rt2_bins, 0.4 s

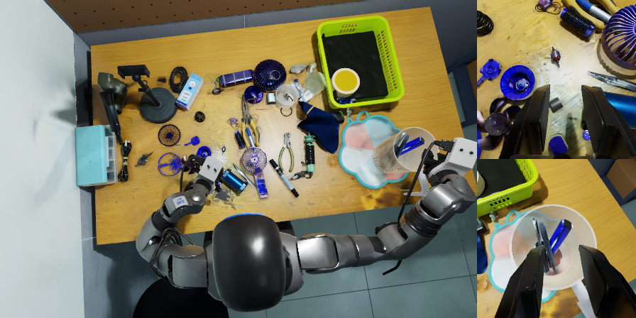R 186 -485 237, 63 -35 -70, -44 -90 5, 29. L 247 68 68, 60 -38 -71, -58 -81 -5, 28. Camera 120 17 941, 16 -2 -99, -13 -99 0

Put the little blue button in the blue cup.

0 128 128 128 128 128 128 162 108 131 126 128 137 152 172
